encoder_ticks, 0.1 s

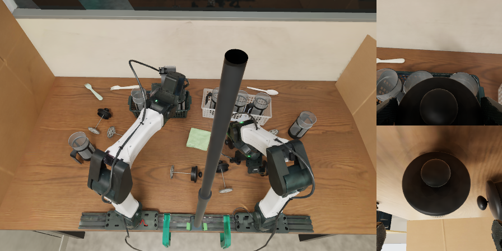R joints 20 97 58 -72 35 -55, 225 -275 92, -9 -64 -76, 99 -16 1, 91. L joints -27 91 81 -24 -28 -15, 452 125 292, 86 13 -49, 12 -99 -4, 71. Camera -153 43 979, 53 0 -85, 2 -100 1
2272,3155,2705,1231,2445,1421,91,1743,3089,2974,1778,1724,1873,71

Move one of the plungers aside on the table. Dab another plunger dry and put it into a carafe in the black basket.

2262,3200,2645,1338,2447,1405,92,1749,3137,2957,1920,1725,1871,30
